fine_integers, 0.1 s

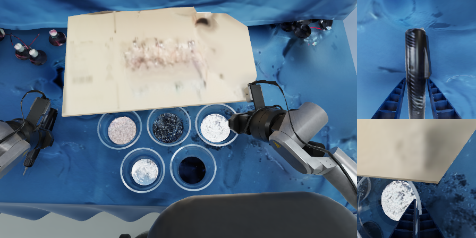R 387 -168 70, 38 29 -88, 17 -96 -24, 2. L 375 450 49, 33 15 -93, -31 -92 -26, 39. Camera 144 21 899, 30 -1 -96, -4 -100 0
38688,-16776,7036,-27999,-1681,-5951,213,37545,44979,4915,-28498,5150,-4527,3855

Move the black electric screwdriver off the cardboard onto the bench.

38671,-16579,6156,-27978,-1746,-5980,0,37249,45164,3556,-28490,5207,-4430,0
